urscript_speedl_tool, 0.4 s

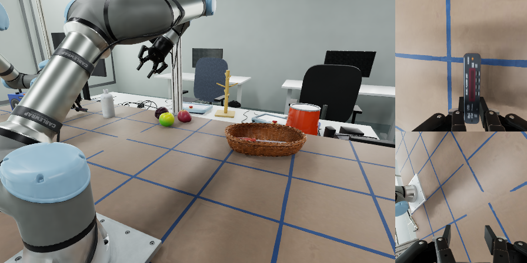R -238 115 1022, -59 77 -24, 65 63 43, 53. L -748 380 1372, 20 89 41, -38 45 -81, 23. Camera 420, 0 36 93, 100 -1 0

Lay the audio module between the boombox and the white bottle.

speedl(in_tool([0.000, 0.000, 0.000, 0.00, 0.00, 0.00]), a=5) # right
rq_move(104) # right
speedl(in_tool([0.000, 0.005, 0.017, 0.00, 0.00, 0.00]), a=5) # left
rq_move(255) # left
